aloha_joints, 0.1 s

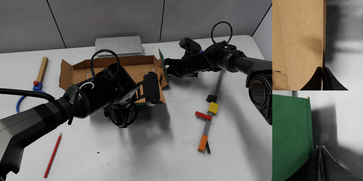R joints 1 128 -86 59 37 -32, 497 -176 36, 43 52 -74, -4 -81 -59, 0. L joints -46 112 -87 18 59 32, 321 -2 134, 33 -1 -94, -94 1 -33, 2. Camera 12 -8 677, 54 -6 -84, -10 -99 0
[-0.800, 1.960, -1.526, 0.316, 1.026, 0.554, 0.02, 0.019, 2.237, -1.496, 1.026, 0.645, -0.566, 0.00]

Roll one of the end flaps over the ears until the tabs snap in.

[-0.800, 1.960, -1.526, 0.316, 1.026, 0.554, 0.00, 0.020, 2.222, -1.503, 1.040, 0.677, -0.571, 0.00]
